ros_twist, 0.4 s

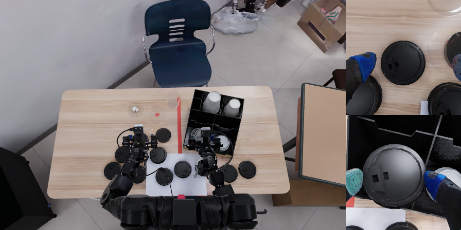R 351 -101 117, 74 2 -68, 2 -100 0, 76. L 368 199 84, 67 3 -74, 3 -100 -1, 93. Camera -20 46 1293, 38 0 -92, -1 -100 0

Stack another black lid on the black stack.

right_twist: {linear: {x: 0.036, y: 0.031, z: -0.028}, angular: {x: 0.00, y: 0.00, z: -0.03}}
right_gripper: {position: 0.062}
left_twist: {linear: {x: 0.000, y: 0.000, z: 0.000}, angular: {x: 0.00, y: 0.00, z: 0.00}}
left_gripper: {position: 0.094}
